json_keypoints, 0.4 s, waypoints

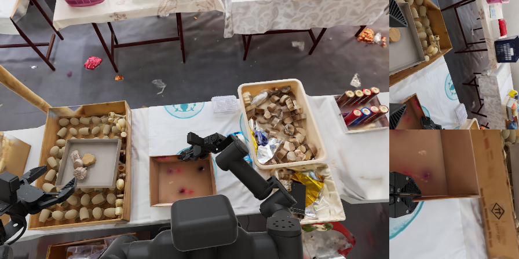R 409 75 79, -6 74 -67, 99 -2 -12, 3. L 267 435 434, 75 -31 -58, -39 -92 -1, 108. Camera 56 3 1185, 41 0 -91, -4 -100 -2
{"right": {"points": [416.6, -13.2, 159.9, 397.9, 75.6, 80.5, 420.7, 75.0, 77.8]}, "left": {"points": [177.1, 472.0, 503.5, 242.8, 375.8, 433.3, 292.1, 493.9, 434.4]}}

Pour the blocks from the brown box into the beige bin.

{"right": {"points": [412.5, -8.4, 138.3, 393.6, 80.6, 59.4, 413.4, 80.3, 56.9]}}
